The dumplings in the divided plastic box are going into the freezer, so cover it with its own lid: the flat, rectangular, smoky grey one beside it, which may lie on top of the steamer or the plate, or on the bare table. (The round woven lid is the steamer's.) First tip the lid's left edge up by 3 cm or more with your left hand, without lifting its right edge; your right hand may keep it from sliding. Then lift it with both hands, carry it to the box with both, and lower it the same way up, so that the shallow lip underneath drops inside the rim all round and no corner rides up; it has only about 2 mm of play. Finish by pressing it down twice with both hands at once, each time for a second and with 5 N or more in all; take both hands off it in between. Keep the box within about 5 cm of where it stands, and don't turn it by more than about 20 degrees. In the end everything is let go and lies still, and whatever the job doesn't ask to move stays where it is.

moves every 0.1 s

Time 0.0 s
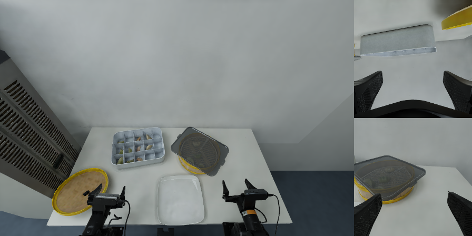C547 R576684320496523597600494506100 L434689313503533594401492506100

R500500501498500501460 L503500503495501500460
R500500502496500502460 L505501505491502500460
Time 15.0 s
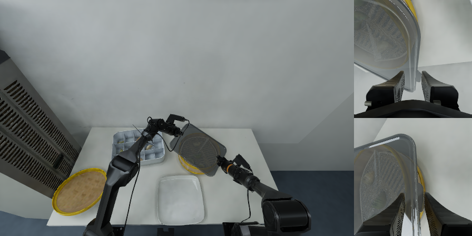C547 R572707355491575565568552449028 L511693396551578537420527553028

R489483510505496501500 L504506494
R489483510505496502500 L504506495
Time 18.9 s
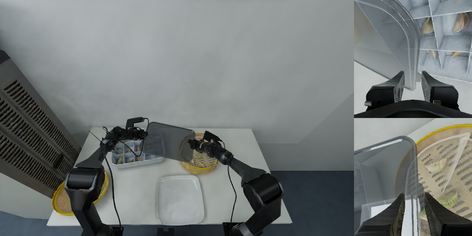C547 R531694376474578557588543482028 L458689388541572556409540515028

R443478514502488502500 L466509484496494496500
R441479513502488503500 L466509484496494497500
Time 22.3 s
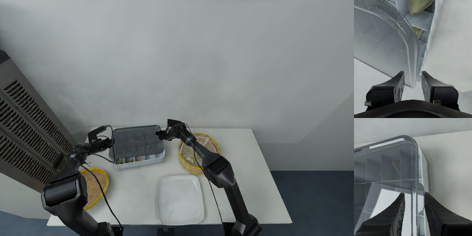C547 R484698391458582539591539515028 L412695377518571568411541479028

R502500500509500502500 L500517493505501501500
R501501501512500502500 L499520492508501502500
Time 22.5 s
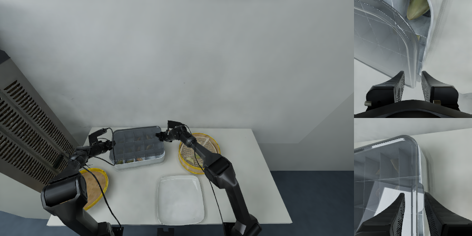C547 R485700390457581540590539517028 L412697375518569570411542481028

R500500503514500502500 L498518493509501503500
R501499505511500502500 L497515496507501503500
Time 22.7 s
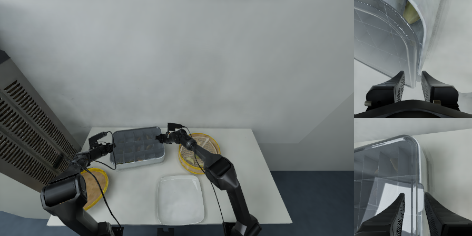C547 R484702389457579544590539519028 L412700374517566573411542482028

R502499506509501502500 L497512498504501503500
R505497507506501502500 L498508499
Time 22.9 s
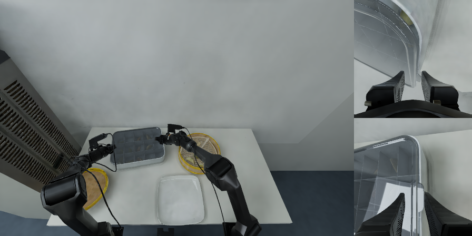C547 R484703389456577546590539520028 L412701374516564575411542483028

R507496506504501501500 L499506499
R510495505503501501500 L500505499500500501500
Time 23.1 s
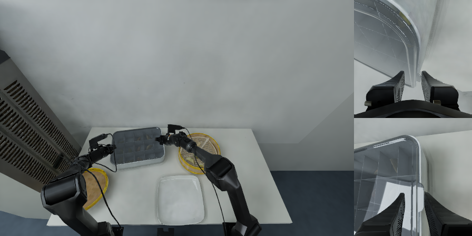C547 R484703389456576547590539521028 L412701374516564575410541484028

R512497505 L501505499
R509498505501501501500 L503506500
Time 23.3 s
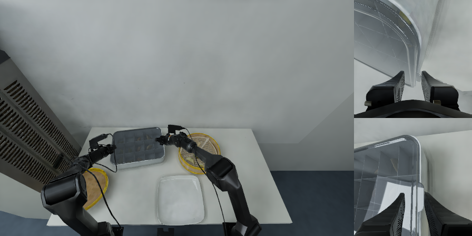C547 R484703389455576547589540522028 L412701374515563576410541483028

R505498505 L504507500
R504499504499501500500 L504508500498501500500
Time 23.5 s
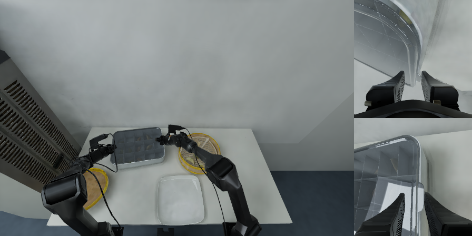C547 R485703389455576547589540522028 L412702375515563576410541483028

R504499504 L504507499
R504499504 L504506499
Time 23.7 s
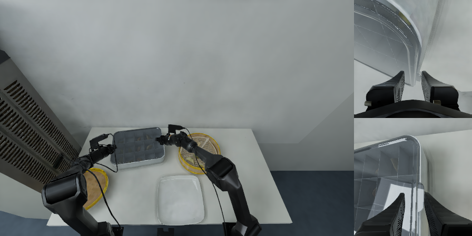C547 R485703389455576546589540521028 L412702375514564576410541482028

R504500505 L504505499
R504500505 L504505499
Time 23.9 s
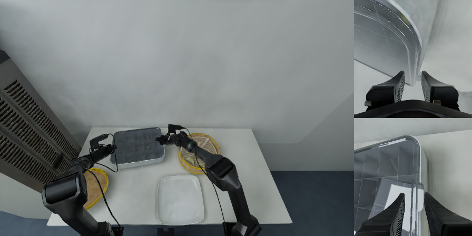C547 R485703389455576546589540521028 L412702375514564576411541482028

R504500504 L504504499
R503500503 L503503499
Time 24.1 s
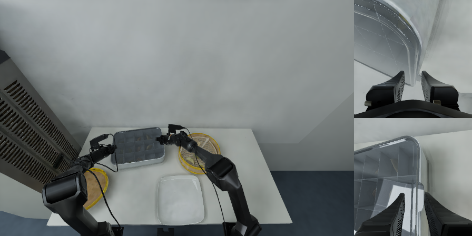C547 R485703389455576546589540521028 L412703375515564575411541482028

R503500503 L503502499
R503500503 L503502499
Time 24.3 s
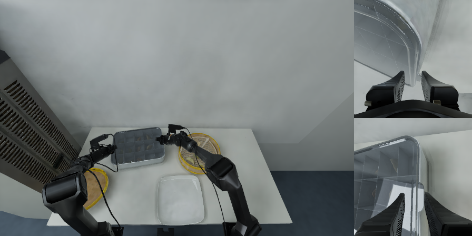C547 R485703389455576546589540521028 L412703375515564575411542482028

R502500503 L502501500
hold
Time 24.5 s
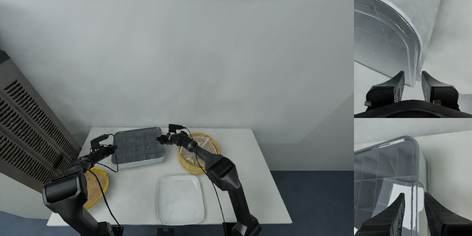C547 R485703389455576547589540521028 L413703375515565575411541482028

hold
hold
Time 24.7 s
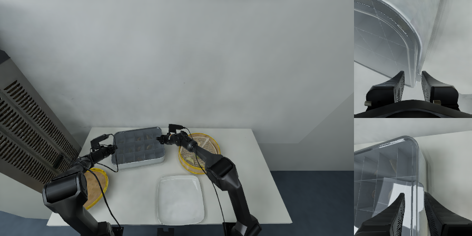C547 R485703390455576547589540521028 L413703375515565575411541482028

hold
R511505504500502498536 L488501499500497502536
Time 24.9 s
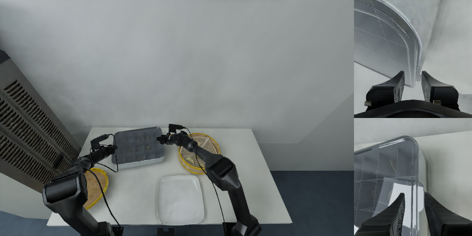C547 R485703390455576547589540521035 L413703375516565575411542483035

R522510508499503496536 L477501498499493503536
R523512508499503496522 L473503498499492504522
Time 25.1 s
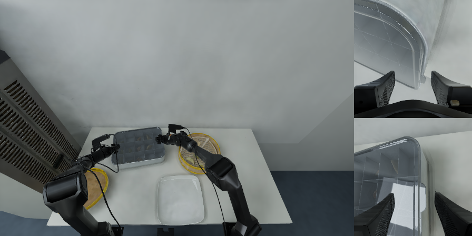C547 R485703390455576547589541520062 L415703375518564574410541485061

R521513506499502496500 L471504498499491504500
R522521503497501495500 L472510496498492504500
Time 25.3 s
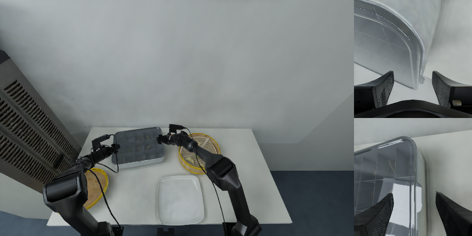C547 R486704390456576547589540520063 L414704375517565574410540486063

R521527501497501494500 L471514495497492503500
R520527501496501494500 L472514494497491503500
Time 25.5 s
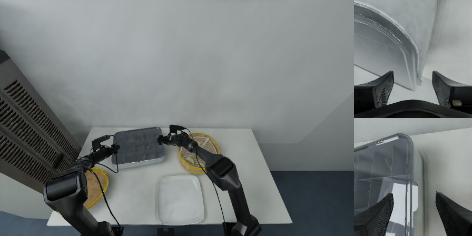C547 R487705390456577546590539520064 L413705375517565574409540486063

R519527499496501495500 L474514493496491503500
R520529498495501494500 L474517491495491503500
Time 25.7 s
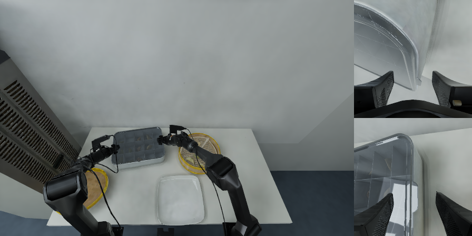C547 R487705390456577547590539520064 L413705375517564575409540486063

R521532497494500493500 L474518490494491503500
R522534495493500492500 L474520489494491503500
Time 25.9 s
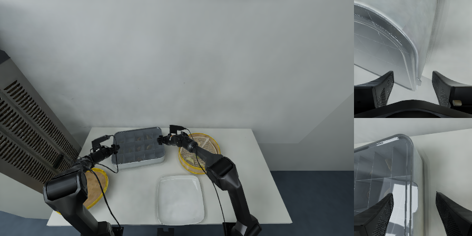C547 R487705390456576547590539520064 L413705375517564575410540486063

R523537494492500492500 L474521488493491504500
R523539493491500491500 L473523487493491504500
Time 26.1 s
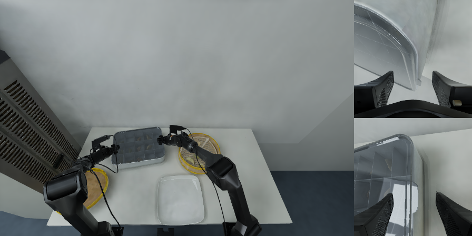C547 R487705390456576547590539520064 L413705375517564575410540486063

R524541492491500491500 L473524487492491504500
R524543491491500491500 L474525486492492504500
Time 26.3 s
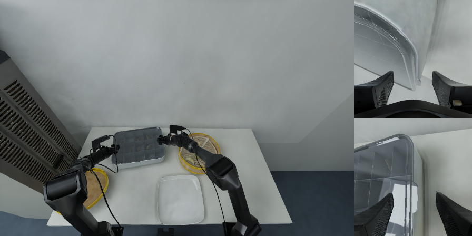C547 R487705390456576547590540520064 L413705375517564575410541486063

R524542491491500491500 L474525486492492504500
R524542492491500491500 L474524486492492504500
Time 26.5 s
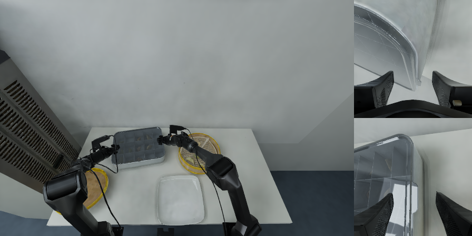C547 R487705390455576547590540521064 L413705375518564575410541486063

R524542491491500491500 L474524486492491504500
R524542491491500491500 L474524486492491505500
R524542491491500490500 L474524486492492505500
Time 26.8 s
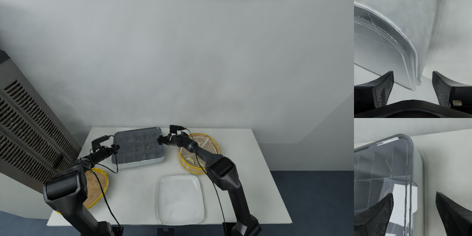C547 R487705390455576547589540521064 L413705375518564575410541487063

R524542491491500490500 L474524486492491505500
R524542491490500491500 L474524486492491504500
R524542491490500491500 L474524486492491504500
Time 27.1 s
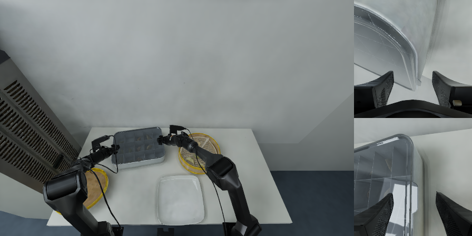C547 R487705390455576547589540521064 L413705375518564575410541487063

R524542491491500490500 L474524486491491505500
R524542491491500490500 L474524486491491505500
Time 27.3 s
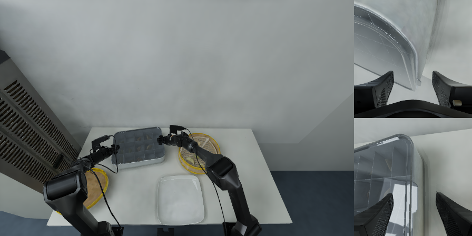C547 R487705390455576547589540521064 L413705375518564575410541486063

R523539492491501491500 L474524486492491504500
R523539492491501491500 L473524486492491504500
R522539492491501491500 L473524486492491505500
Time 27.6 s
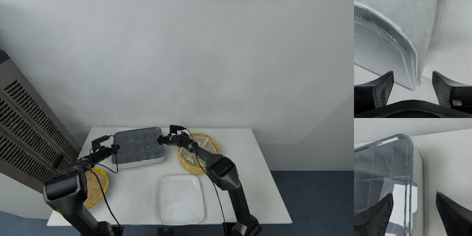C547 R487705390455576547589540521064 L413705375518564575410541486063

R522539492491500491500 L474524486492491505500
R522539492491500491500 L474524486492492505500
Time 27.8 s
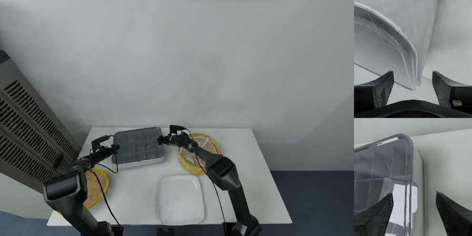C547 R487705390455576547589540520064 L413705375518564575410541487063

R523539492492500491500 L474524486492491505500
R517518497495501495500 L474512490494491503500
R512496502499501499500 L475500494496490502500
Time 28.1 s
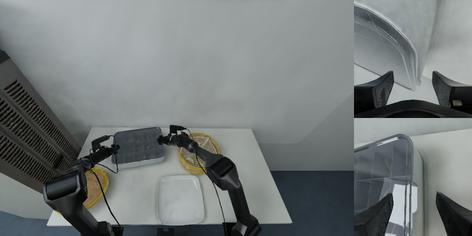C547 R487705390455576547589540520064 L413705375518564575410542486063

R508478506502501502500 L475490497499490500500
R504459510506502505500 L475480501502490501500
